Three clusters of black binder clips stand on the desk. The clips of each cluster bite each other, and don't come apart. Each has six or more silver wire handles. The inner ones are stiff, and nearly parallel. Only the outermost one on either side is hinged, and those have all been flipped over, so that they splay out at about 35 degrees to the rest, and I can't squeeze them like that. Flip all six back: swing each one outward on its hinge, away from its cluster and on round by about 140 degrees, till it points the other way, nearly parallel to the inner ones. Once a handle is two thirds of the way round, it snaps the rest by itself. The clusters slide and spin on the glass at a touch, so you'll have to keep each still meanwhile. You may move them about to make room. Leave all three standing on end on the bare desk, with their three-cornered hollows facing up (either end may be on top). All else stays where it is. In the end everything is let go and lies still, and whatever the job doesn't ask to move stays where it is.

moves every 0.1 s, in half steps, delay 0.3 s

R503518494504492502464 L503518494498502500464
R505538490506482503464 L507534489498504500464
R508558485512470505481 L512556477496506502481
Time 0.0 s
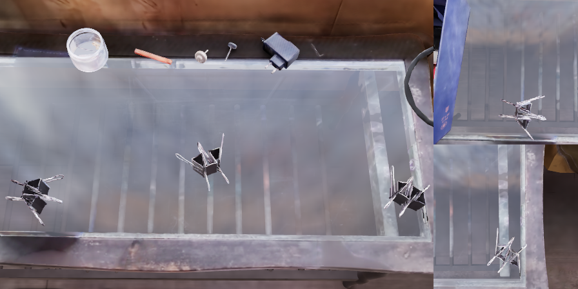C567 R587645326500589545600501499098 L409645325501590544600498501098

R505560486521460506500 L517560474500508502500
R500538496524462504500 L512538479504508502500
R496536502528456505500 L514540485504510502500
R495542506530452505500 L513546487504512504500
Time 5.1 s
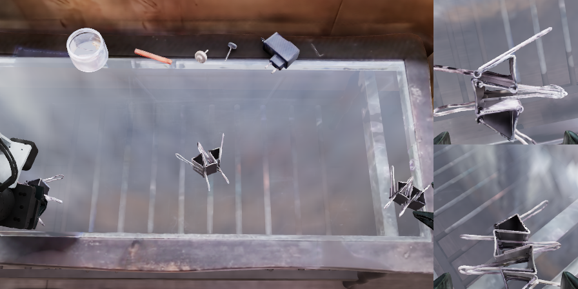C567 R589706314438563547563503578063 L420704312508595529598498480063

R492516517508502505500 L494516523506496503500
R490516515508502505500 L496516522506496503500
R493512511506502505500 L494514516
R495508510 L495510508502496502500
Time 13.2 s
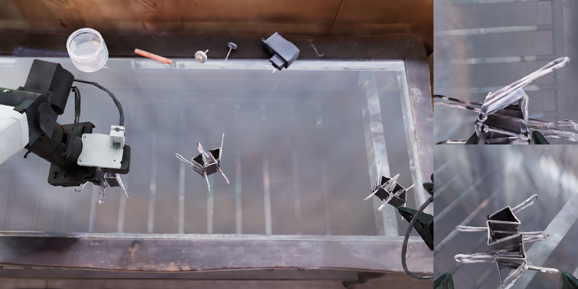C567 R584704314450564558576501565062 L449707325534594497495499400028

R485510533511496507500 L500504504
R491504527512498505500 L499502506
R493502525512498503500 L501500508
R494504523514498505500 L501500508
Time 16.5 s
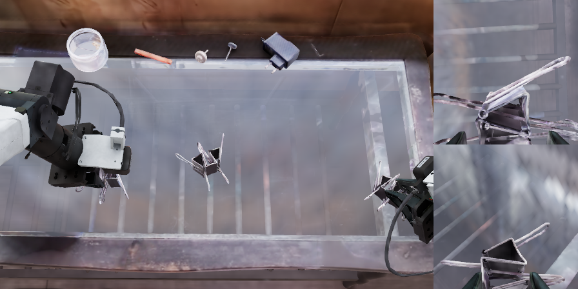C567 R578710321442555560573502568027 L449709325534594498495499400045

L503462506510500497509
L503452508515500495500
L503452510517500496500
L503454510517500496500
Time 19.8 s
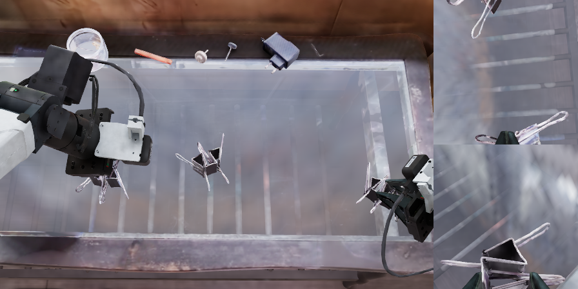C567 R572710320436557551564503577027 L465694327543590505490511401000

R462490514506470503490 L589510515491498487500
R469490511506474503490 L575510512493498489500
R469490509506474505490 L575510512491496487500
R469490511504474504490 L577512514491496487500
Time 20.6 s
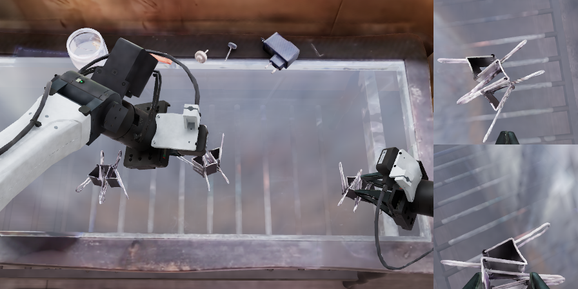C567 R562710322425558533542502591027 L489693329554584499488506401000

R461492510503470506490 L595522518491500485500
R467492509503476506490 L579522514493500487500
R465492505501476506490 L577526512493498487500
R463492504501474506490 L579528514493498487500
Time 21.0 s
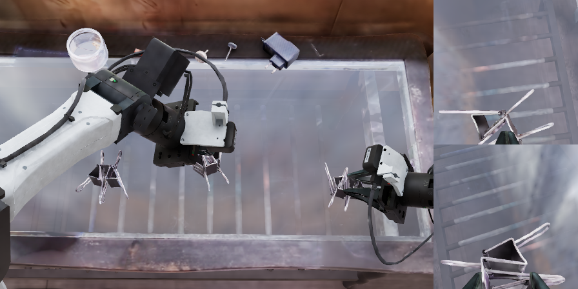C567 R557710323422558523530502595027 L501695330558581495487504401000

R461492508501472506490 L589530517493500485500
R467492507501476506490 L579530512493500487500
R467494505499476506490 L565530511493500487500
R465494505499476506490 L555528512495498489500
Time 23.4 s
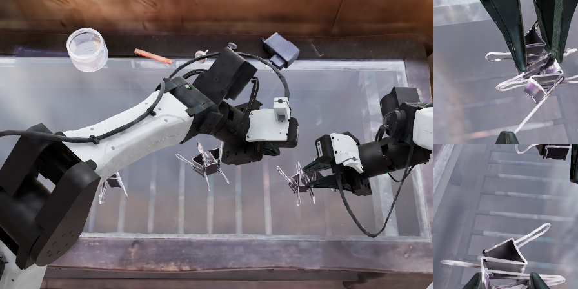C567 R540710325417555490489501599027 L526703333569572489485499401000

hold
hold
L504492498
L510484499500504500500
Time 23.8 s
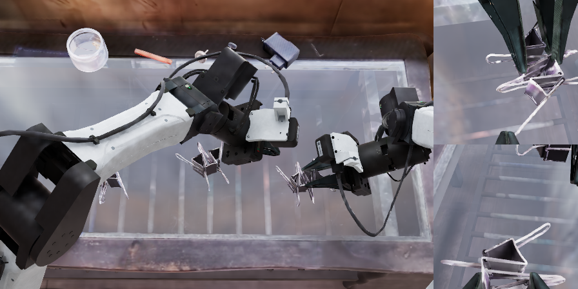C567 R539710325417555490489501599027 L526703333569572489485499401000

L512496499500506500500
L508516497498508502500
L506546499496518504500
L508562503495526506500
L506548503498522504500
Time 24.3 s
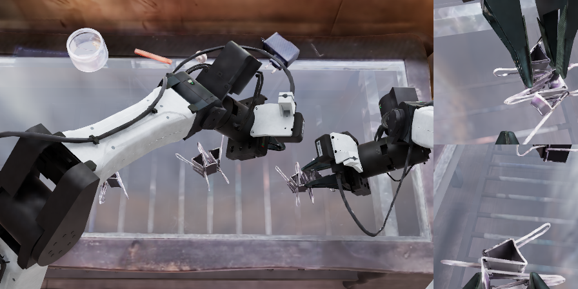C567 R539710325417555490489501599027 L529700334570570489484501401000

L501540494498524502500
L495532487498524502500
L501530494500524500500
L495530491498518502500
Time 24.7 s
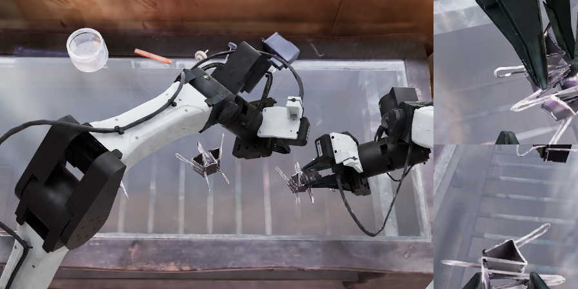C567 R539710325417555490489501599027 L531708335567572481474499403000

L491528487496512502500
L491524487496506502500
L495522489
L497526490
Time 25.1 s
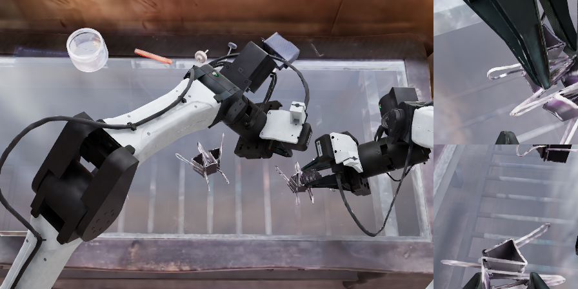C567 R539710325417555490489501599027 L533712335565572476465500406000

L494528483
L490528479
L490526479496502504500
L494514483
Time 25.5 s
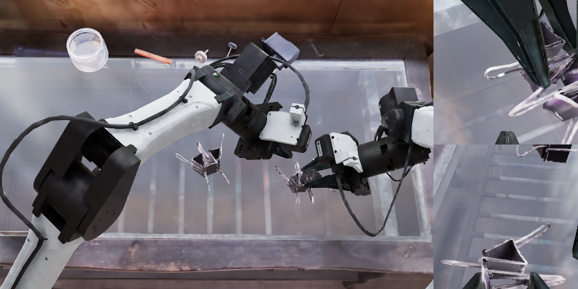C567 R539710325417555490489501599027 L533712335566571476465501406000

L495506487
L493506489
L493506489
L493506491
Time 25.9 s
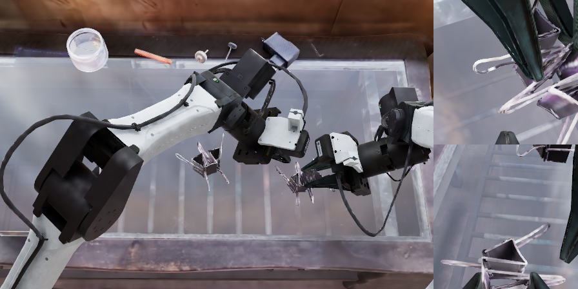C567 R539710325417555490489501599027 L533715334565571475464500407000

L493504491
L497500494
L498496498
L502490500
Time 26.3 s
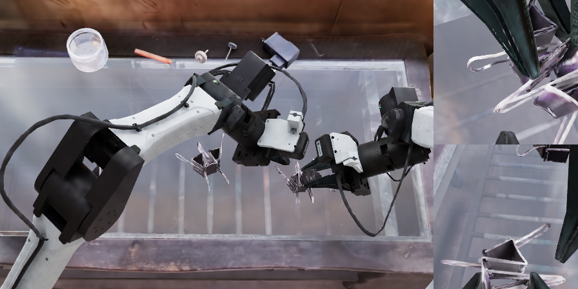C567 R539710325417555490489501599027 L532716333565572474464499407000

L502490500
L502490500
L502490500
L502490500
L502490502
L502492502
L502492502
L502492502
L502492502
L502492502
L500494502
hold
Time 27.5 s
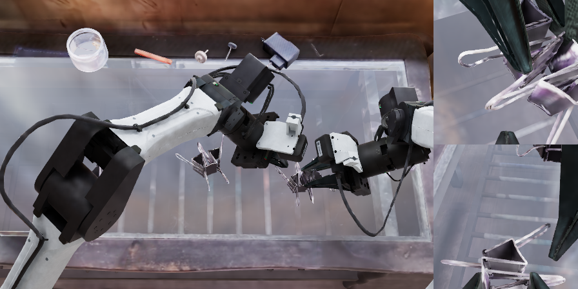C567 R539710325417555490488501599027 L532717332564572474464498407000

hold
hold
hold
L482500480501486508500
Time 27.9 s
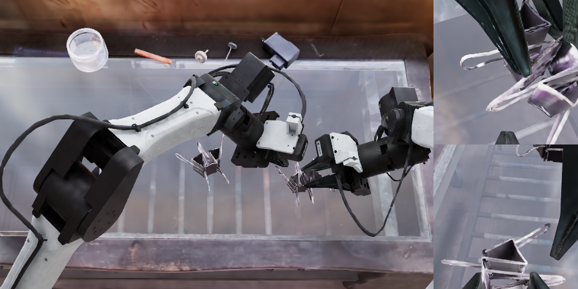C567 R539710325417555490488501599027 L532716332565572474464498407000

L462498458505472515500
L466500438505460515500
L490502441507452509500
L514508459508446501500
L521516472504442498500
L529516489505438494500
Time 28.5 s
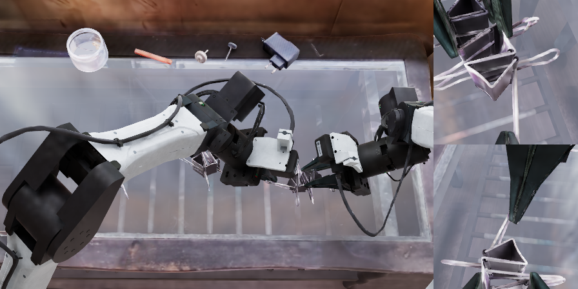C567 R539710325417555490488501599027 L526714322563575479473496404000

L536510498505436488500
L531480507508450485500
L525450515510464481500
R502502500498500498514 L506422525510476481500
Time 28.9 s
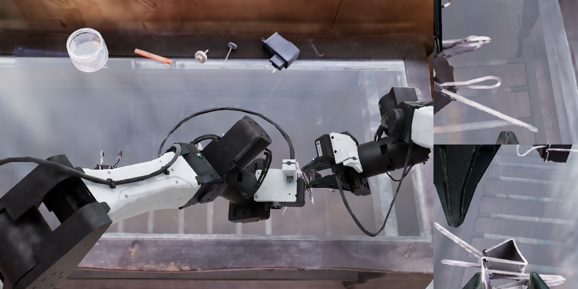C567 R539710325417555490488501599027 L529715311565576495496497400000

L489412525510484483500
L478430518507488489500
R501488506504502500523 L478464522504490496540
R501484508506502501523 L481496524500492504540
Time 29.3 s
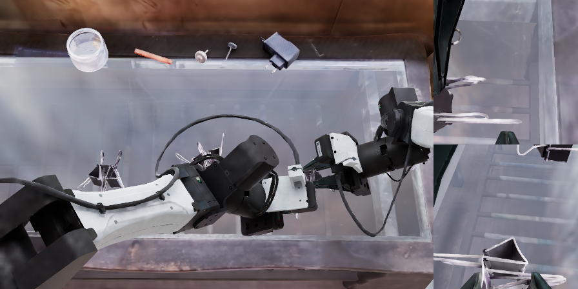C567 R539711324418556488488503599039 L532704309573569504505500400000

R501464512514502501512 L487514529497494506540
R500444516522502502500 L495508534498496504523
R500418520532502503500 L504500541502496502515
R500402522536502504500 L506502543502498500500
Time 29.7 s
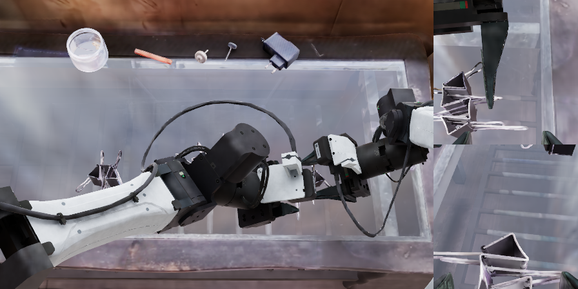C567 R540712324418556488488502599062 L530696311574566507507502400047

R518426504521512496500 L506514543
R538458486503524488500 L504526543
R552486467490532481460 L504536543499498506500
R562502464482540478460 L504538541499500506500
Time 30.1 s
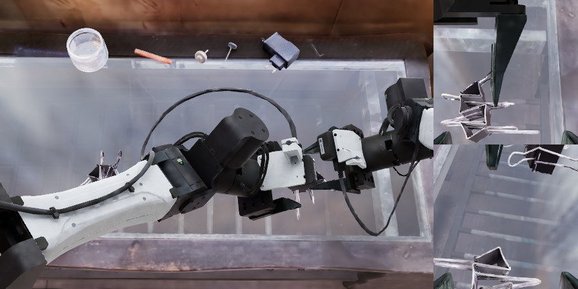C567 R540701327419559498488487598062 L531690315577564507507503400061

R559504470482540478475 L504538541
R555504473484538478500 L504536541
R540500484489528485500 L503536534
R523498492493518493500 L500552524497498508500
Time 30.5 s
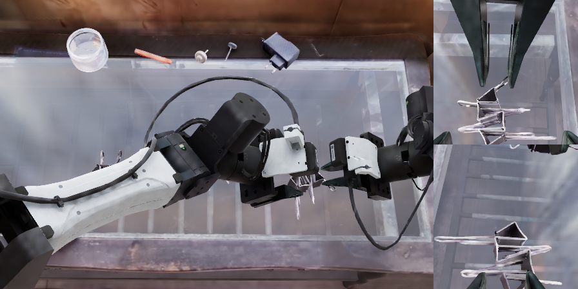C567 R548702321427568505502494600021 L532690319577564507506503400061

R510498497496512500500 L498564518495498510500
R504498496496508502500 L497572514493496511500
R502498496498508504500 L496570516495496510500
R502496500498506504500 L496562516495496510500
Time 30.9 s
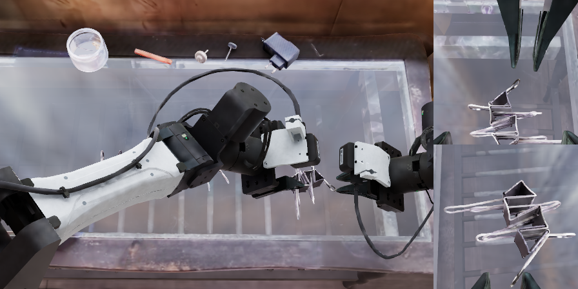C567 R553703319433573508511498599019 L533691322576564506505503400061

R500496500498506504500 L494560516495496510500
R500496500498506504500 L494560516495496510500
R500496500498506504500 L494560516495494510500
R500498500498504504500 L494558516495494508500
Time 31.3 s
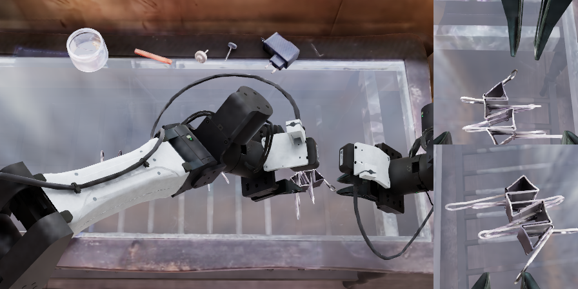C567 R553704319433574508512500599019 L533695321575566504504501400061

R500496500500504504500 L494552516497494508500
R500496500500504504500 L496548516497494506500
R500492502502504504500 L496546518497494506500
R500492502501504506500 L496546518497494506500
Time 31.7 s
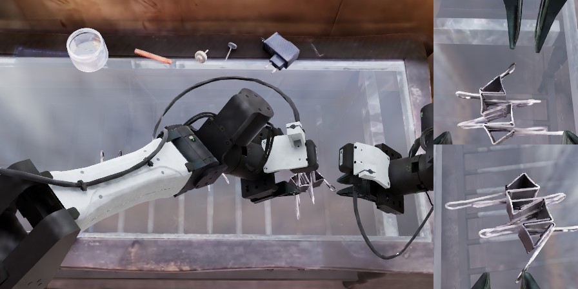C567 R553705319433574507512501599019 L533697321574567503504500400061

R500492500501504506500 L496546516497494506500
R498492500502504504500 L496546516497494506500
R496492500 L496538516499496506500
R494490501 L497520514
R496490504 L499504510
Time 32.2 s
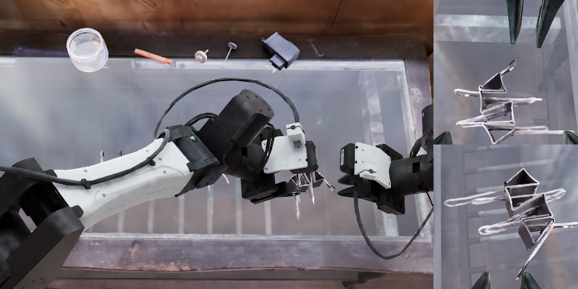C567 R554705318433574507513502599019 L533701322573568502504499400061

R496494502 L501496506
L502496504
hold
hold
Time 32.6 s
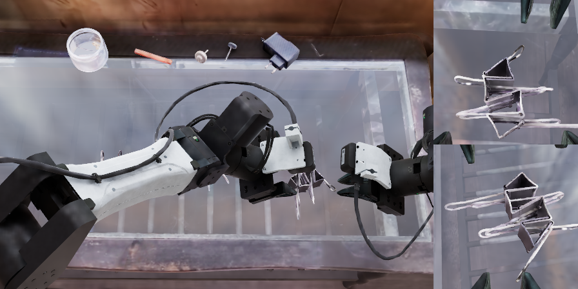C567 R553704319432573509514501599019 L532704323572570503506499400061

hold
hold
R493514493500512500482 L522514502501500492500
R487528489500522500482 L540526504501500486500
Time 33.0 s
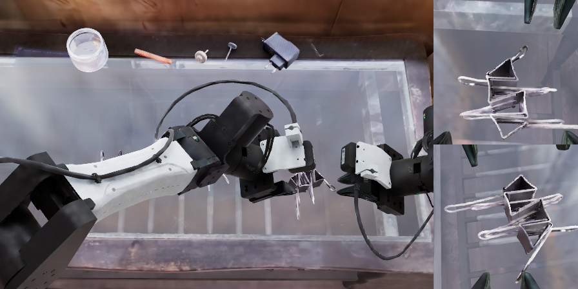C567 R553704319432573509514501599019 L532704323572570504506499400061

R485528488500524500500 L546532505500500484500
R487530505502524500500 L542524502500500482500
R492530519504524498500 L540504500504500480500
R494532519504524498500 L540490498504502478500
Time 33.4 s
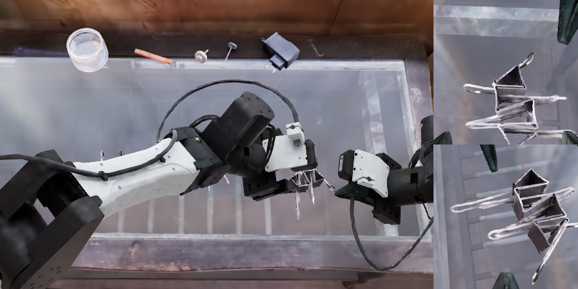C567 R551708314433573512522503598000 L535707325574567506508500400061

R498522520504518496500 L531494493502504482500
R501518526507512495500 L516508485497504492500
R503516528507508493500 L504518480492504499500
R500520522505504492500 L498522476490504503500
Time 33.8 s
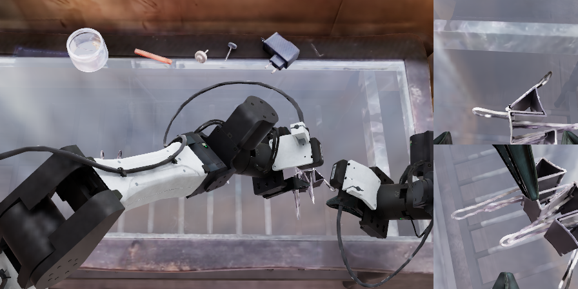C567 R549712313433572518531506595000 L540707328579560509509504400061

R501526514501502494500 L494526475489504505500
R502524516501502494500 L494526475489504505500
R506522521501502494500 L496526476489504505500
R506516519501502494500 L496526476489504505500
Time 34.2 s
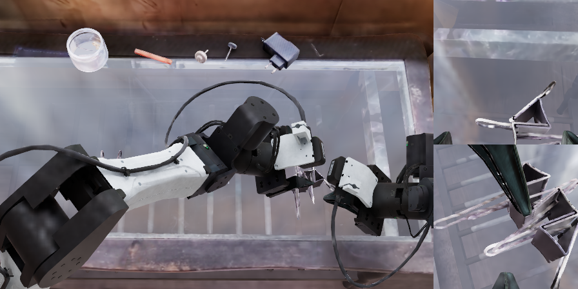C567 R549713316433571522534503594000 L540707328580559509509504400061

R505512515501500494500 L496526476489504505500
R505508515501500492500 L496524476489504505500
R505508515503500492500 L496522476489504505500
R505508515503500492500 L496520478491504505500
